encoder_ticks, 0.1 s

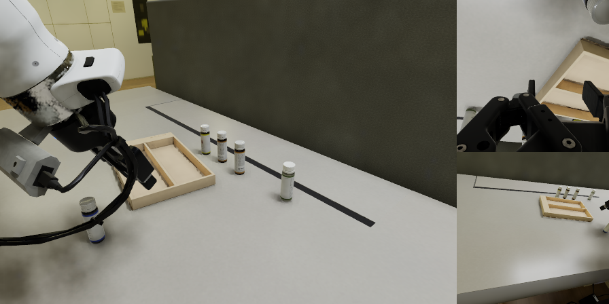R joints -62 35 49 -146 25 198 -61, 524 -106 90, 48 11 -87, -19 98 2, 55. Camera 385 -513 334, 57 69 -44, 77 -64 -1
1340,2444,2608,382,2330,4295,1351,55

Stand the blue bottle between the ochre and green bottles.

1362,2324,2608,308,2398,4256,1398,56
